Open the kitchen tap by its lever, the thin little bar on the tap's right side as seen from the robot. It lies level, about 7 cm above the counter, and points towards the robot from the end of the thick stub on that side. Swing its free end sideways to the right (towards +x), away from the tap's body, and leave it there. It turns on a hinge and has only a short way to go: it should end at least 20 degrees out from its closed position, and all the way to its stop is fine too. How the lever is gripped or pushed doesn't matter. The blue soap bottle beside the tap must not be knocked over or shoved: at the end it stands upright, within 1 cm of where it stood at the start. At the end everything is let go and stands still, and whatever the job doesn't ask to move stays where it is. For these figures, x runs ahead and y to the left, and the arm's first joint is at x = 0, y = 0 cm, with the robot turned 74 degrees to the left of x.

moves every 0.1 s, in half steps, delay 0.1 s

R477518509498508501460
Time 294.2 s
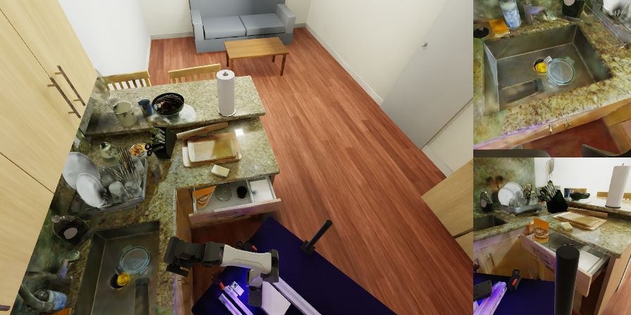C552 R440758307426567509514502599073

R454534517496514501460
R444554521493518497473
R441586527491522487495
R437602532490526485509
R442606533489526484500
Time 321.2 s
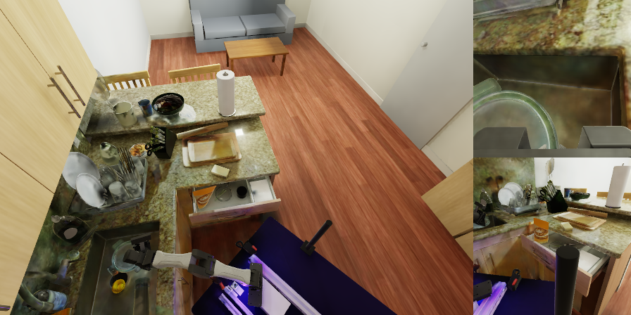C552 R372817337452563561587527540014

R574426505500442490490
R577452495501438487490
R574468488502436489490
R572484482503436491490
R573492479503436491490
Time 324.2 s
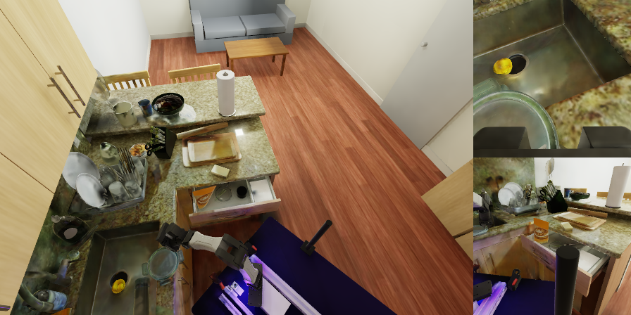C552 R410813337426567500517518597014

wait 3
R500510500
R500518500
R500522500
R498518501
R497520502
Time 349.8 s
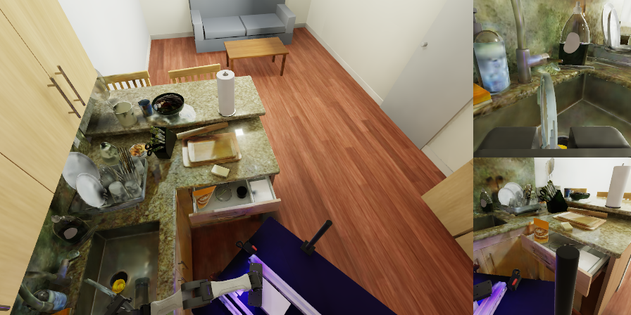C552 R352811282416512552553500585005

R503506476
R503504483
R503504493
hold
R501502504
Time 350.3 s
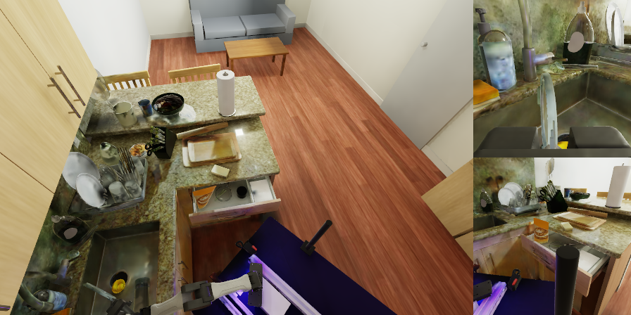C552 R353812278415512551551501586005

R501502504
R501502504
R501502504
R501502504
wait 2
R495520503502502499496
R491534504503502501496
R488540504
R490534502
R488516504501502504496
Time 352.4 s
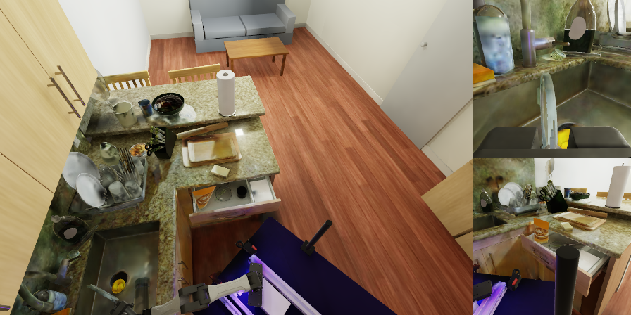C552 R351825278415512552552501585005

R493488507
R493488507
R496488508
R497490507
R497494507
R499494506
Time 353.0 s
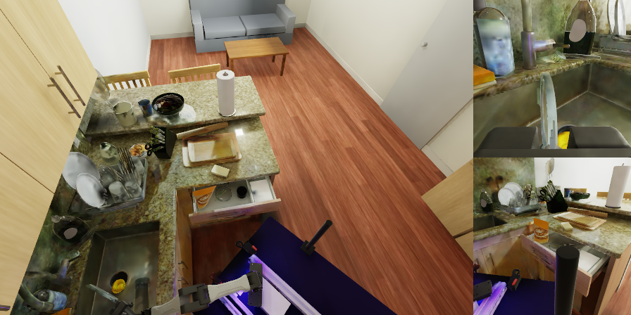C552 R350824278415511552552500585005

R499496503
hold
hold
hold
R505500511
R510500522
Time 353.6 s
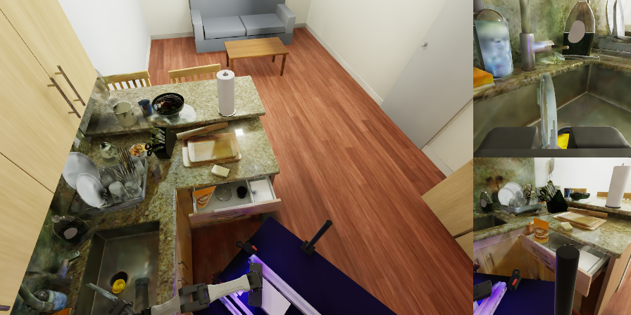C552 R350823279415510552553501585005

R517504532
R522504538501498494496
R520492540
R517494539
R515496536501498494496
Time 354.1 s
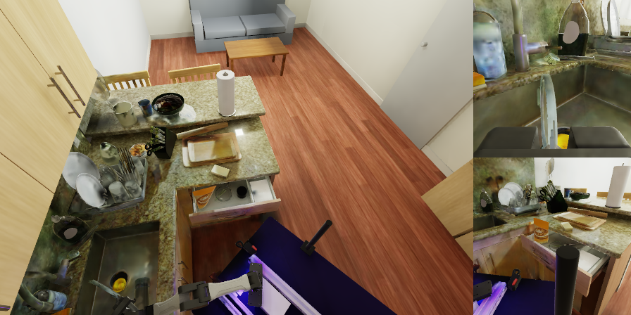C552 R352824283416509553553502585005

R510496529
R510494529
R514494531
R517494535
R515494536
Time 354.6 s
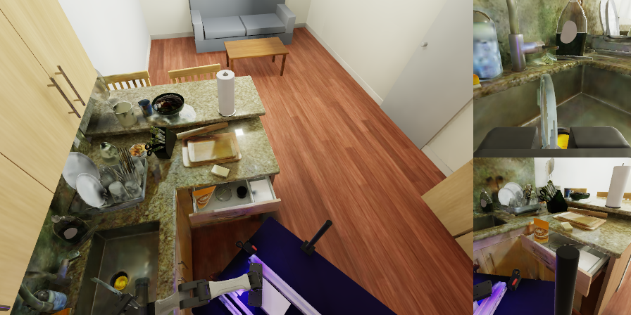C552 R353824286415509552553502585005

R513494530
R512496524
R511494519
R510494518
R510496518
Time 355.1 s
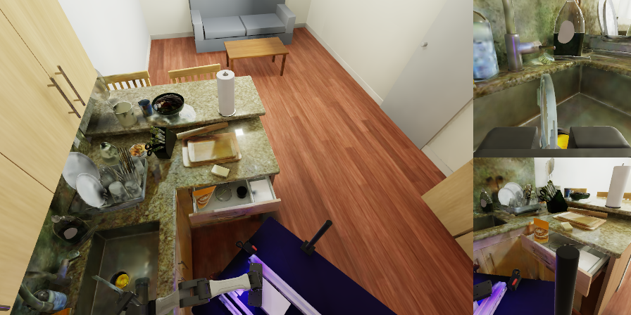C552 R354824288415509553553502585005

R510494518
R507492514
R503488508
R501486494
R500486486
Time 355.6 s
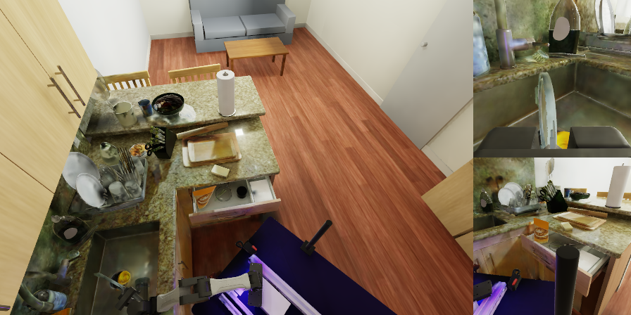C552 R355825292416511554554500584005

R499486484
R499486484
R496488488
R497488492
R497492492
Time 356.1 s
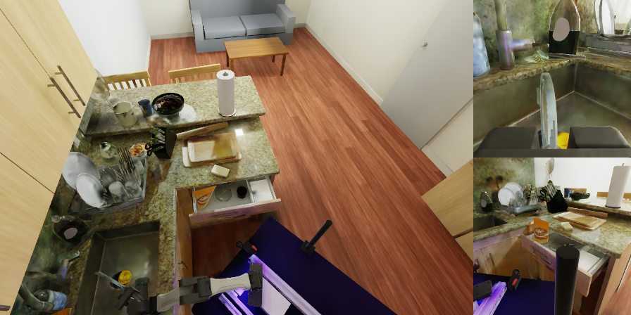C552 R355824292416511553554500584005

R498494494
R498494494
R498494494
R498494494
R498496494
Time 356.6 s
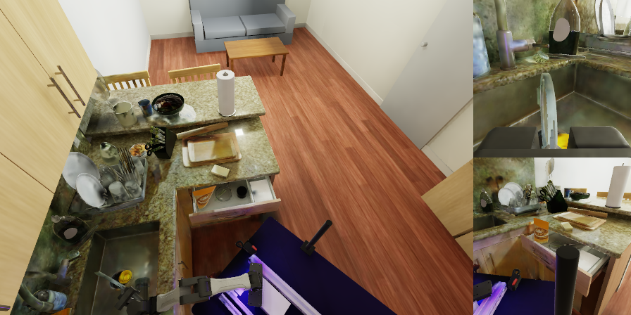C552 R355824292416511553554500584005

R498496497
R497496499
R498496501
R498496501
R498496501
R498496501
R498496501
R498496501
R498496501
R498496501
R496480498
R495464493
R493432497501496504496
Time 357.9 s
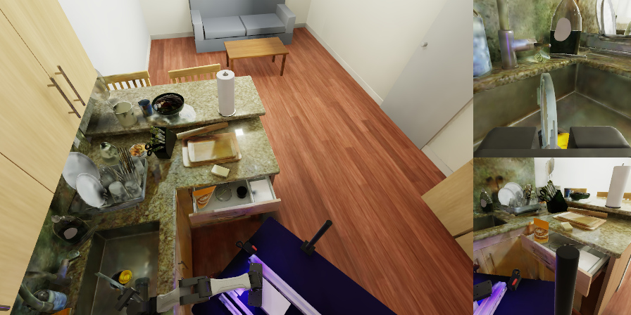C552 R356824292416512553553499585005

R493402500500490507496
R492394523502482510496
R494406543504478509496
R497446573505474504496
R499484598508474497496
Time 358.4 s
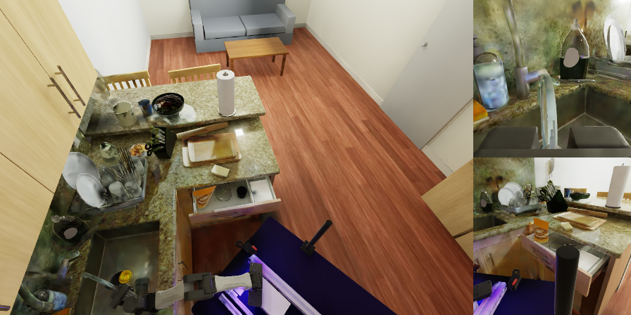C552 R353801291410504544544505590005

R496508600508472494496
R492514583508472494496
R493512549507474495496
R486514529505474497496
R482516523505476497496
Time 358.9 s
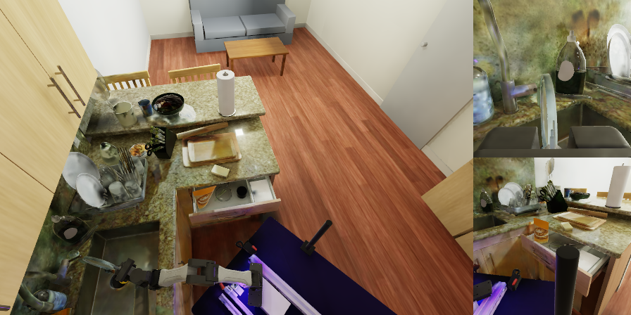C552 R352796311405501532532503595005

R478518520503478498496
R474516530502484499496
R475522534502488499496
R481544525501492494496
R481566518502494489496
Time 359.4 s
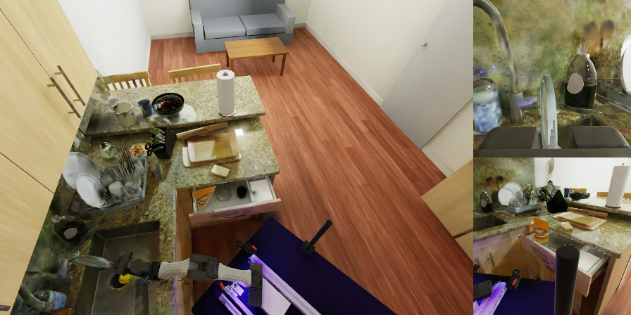C552 R349788314402496521521504598005

R479580512501496487496
R475582513501498487496
R477588516500500486496
R478590518500502486496
R480590516500502486496
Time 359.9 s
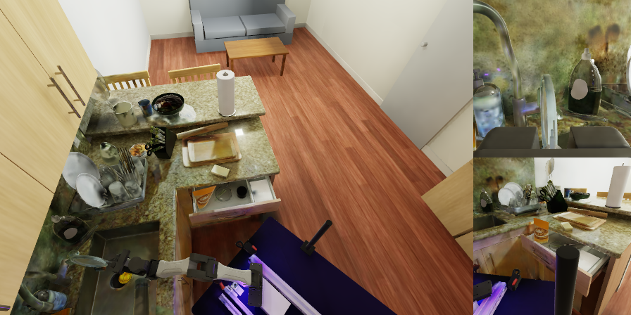C552 R346786313402495518518503598005

R483588517500502486496
R487588516500502486496
R490586517501502487496
R490588517501504487496
R490588517500504486496
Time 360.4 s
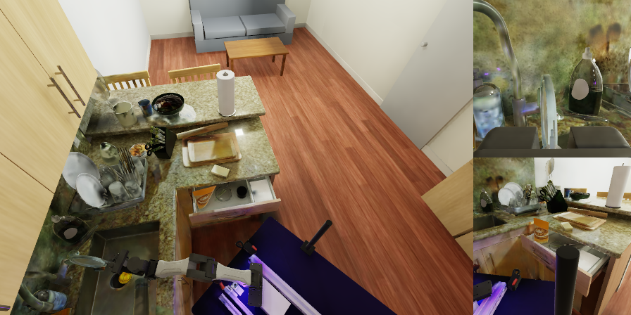C552 R345786313402495518518503598005

R490588517500504486496
R494584516501502487496
R499564516500502490496
R501534512501502494496
R502508506
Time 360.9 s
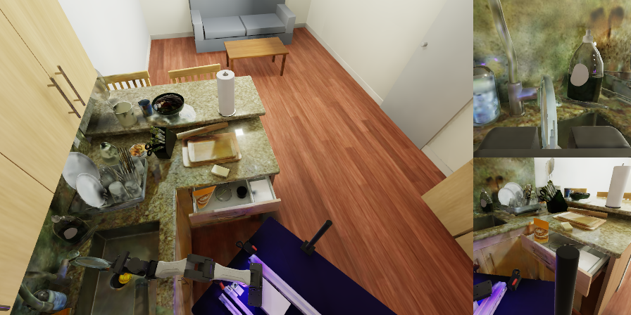C552 R344797315402501519519502598005

hold
R502498496
R502498496
R501498497
R501500497
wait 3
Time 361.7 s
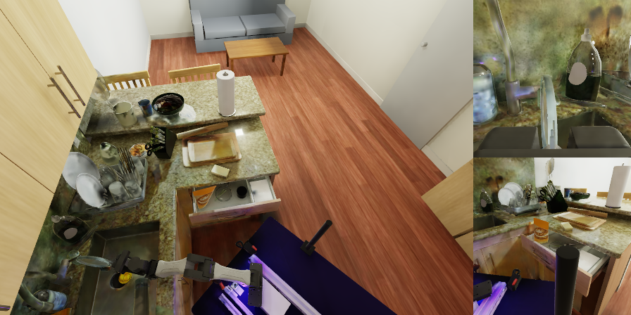C552 R344797316402501519519502598005

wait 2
R497500517
R494500533
R494500533
R491498543
R486498544
R485498535
R486500529
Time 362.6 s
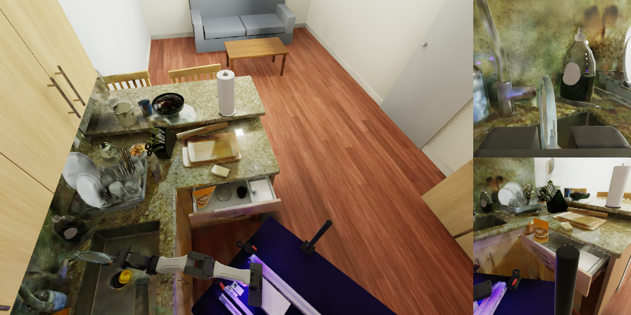C552 R343797322402501519519502598005

R488500528
R489500530
R491500528
R490500531
R489502534
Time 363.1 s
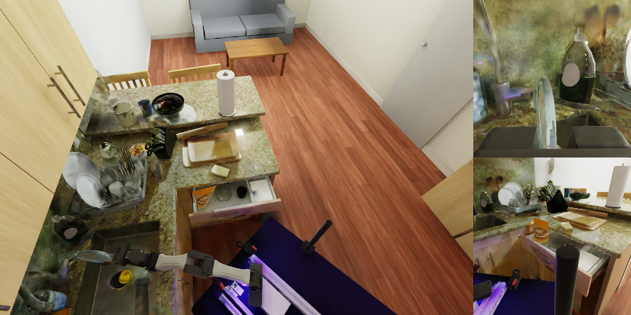C552 R342797324402501518518502598005

R490502531
R494502526
R496500522
R496500519
R496500519
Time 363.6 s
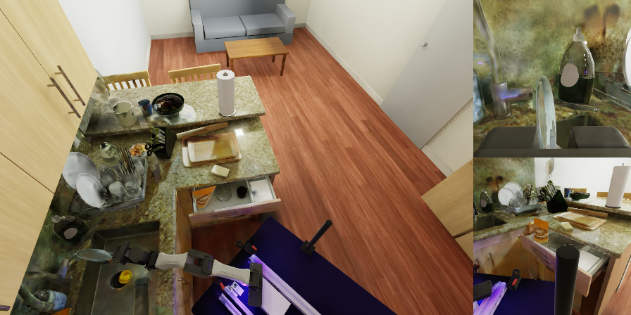C552 R341797326401501517517502599005

R496500519
R497502517
R499502516
R499502513
R501500512
